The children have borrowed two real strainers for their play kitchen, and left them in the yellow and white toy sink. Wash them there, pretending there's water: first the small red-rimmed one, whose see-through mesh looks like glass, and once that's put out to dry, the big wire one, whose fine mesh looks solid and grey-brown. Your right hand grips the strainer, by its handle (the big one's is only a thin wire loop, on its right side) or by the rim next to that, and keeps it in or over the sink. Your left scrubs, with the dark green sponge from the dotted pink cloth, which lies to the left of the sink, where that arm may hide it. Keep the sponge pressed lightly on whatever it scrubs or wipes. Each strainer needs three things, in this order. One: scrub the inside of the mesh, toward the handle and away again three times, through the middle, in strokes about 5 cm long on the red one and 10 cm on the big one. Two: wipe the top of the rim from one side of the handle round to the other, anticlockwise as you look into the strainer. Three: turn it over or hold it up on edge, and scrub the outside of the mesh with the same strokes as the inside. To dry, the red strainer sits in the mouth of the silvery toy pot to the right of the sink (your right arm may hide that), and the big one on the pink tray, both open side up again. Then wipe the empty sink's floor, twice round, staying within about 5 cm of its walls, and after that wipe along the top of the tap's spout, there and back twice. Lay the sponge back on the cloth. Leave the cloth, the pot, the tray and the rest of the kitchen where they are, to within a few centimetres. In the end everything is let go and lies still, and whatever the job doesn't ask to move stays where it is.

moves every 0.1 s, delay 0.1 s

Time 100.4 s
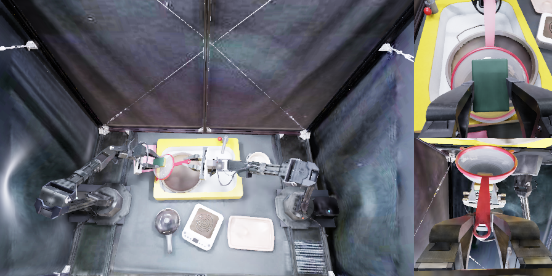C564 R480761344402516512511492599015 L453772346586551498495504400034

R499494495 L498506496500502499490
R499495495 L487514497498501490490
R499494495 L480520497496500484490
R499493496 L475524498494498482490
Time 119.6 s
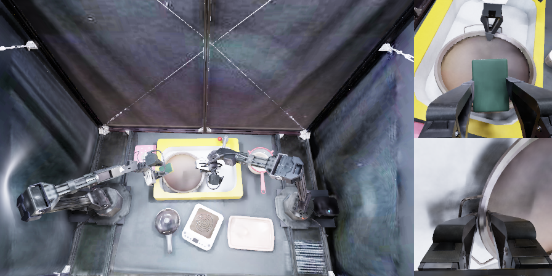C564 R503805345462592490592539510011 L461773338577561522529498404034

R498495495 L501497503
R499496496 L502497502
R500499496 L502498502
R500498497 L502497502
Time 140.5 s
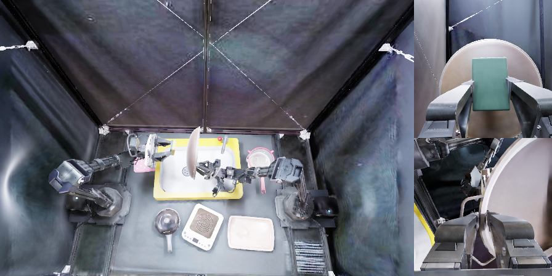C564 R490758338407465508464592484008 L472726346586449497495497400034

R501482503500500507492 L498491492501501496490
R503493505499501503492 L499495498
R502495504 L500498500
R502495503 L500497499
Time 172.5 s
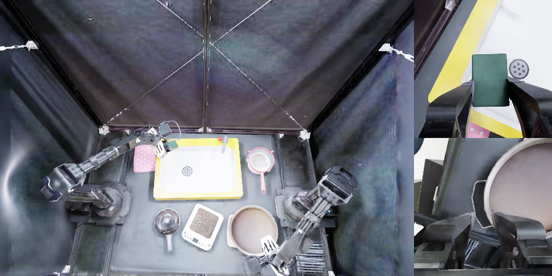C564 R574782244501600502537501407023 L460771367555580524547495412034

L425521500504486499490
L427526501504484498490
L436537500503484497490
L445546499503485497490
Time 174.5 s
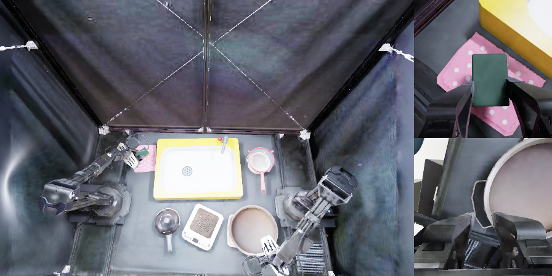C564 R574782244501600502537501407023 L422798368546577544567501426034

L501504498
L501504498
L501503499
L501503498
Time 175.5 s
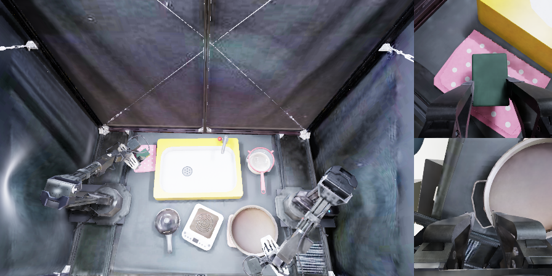C564 R574782244501600502537501407023 L422802368547577543565503424034

L499517495496498499490
L498510496497498499526
L499506496498499499526
L499506496498500500521
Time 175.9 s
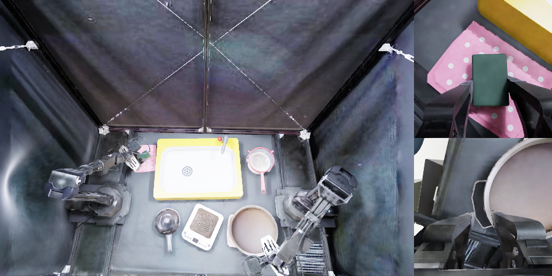C564 R574782244501600502537501407023 L422806368547577542566501425046

L499505496
L499505496
L499504496
L499504496
L499505496
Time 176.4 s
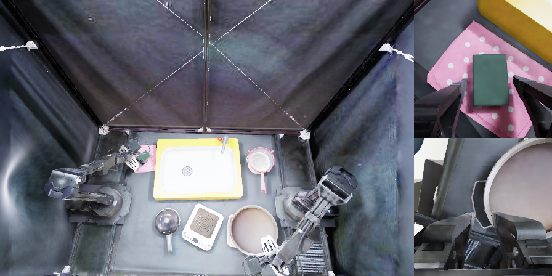C564 R574782244501600502537501407023 L422806368547577542566501425058

L499504496
L498490499499499499500
L496476501501500499500
L492461499
L490454495
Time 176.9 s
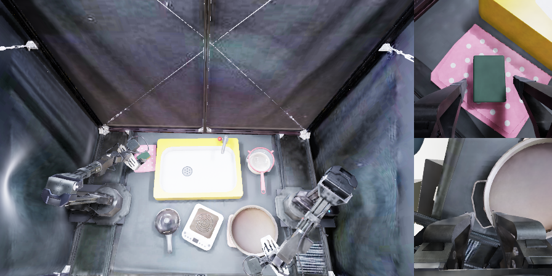C564 R574782244501600502537501407023 L421801368548577543567500426058

L488454492501502502500
L488456493501502503500
L489462494
L491467495
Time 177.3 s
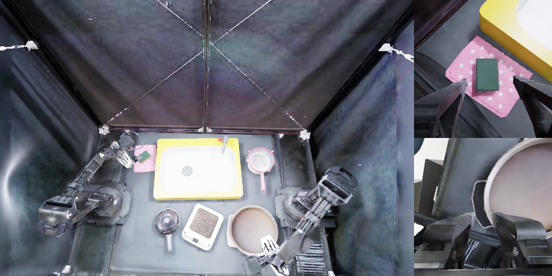C564 R574782244501600502537501407023 L418785365548576544566501425058

L494484496498501501500
L497498497
L499503498
L500503500
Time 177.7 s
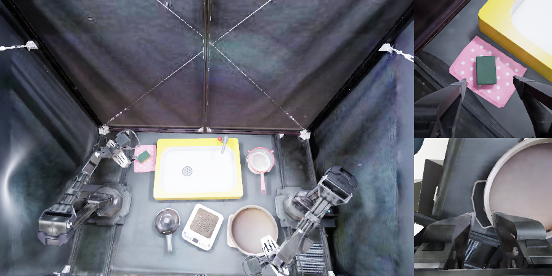C564 R574782244501600502537501407023 L416779363547577543565502424058

L500503500
L500504500
L499503500
L500503500
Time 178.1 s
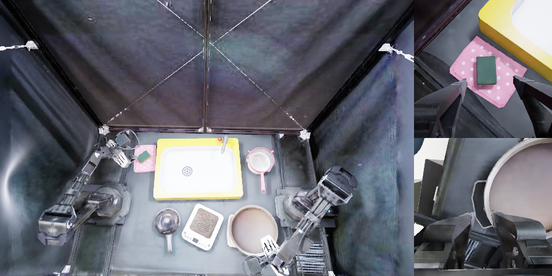C564 R574782244501600502537501407023 L416779363547577543565502424058

L500503500
L500504500
L500504500
L500504501
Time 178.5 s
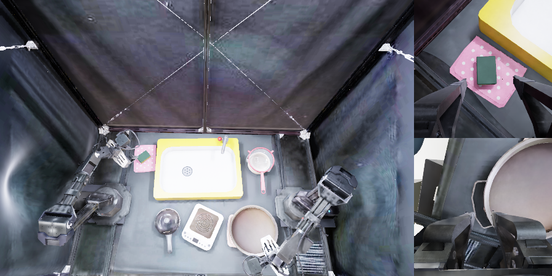C564 R574782244501600502537501407023 L416779363547577543565502424058

L500504500
L500504500
L500504500
L500504500
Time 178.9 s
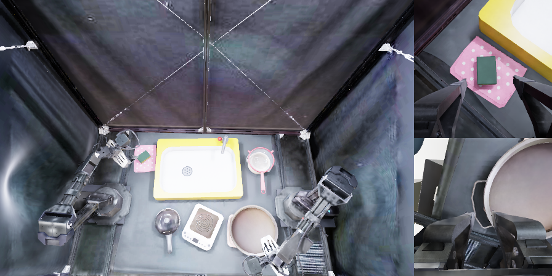C564 R574782244501600502537501407023 L416779363547577543565502424058

L500504499
L500504500
L500504500
L500504500
L500504500
L500504500
L500504500
L500504500
L500504500
L500504500
done
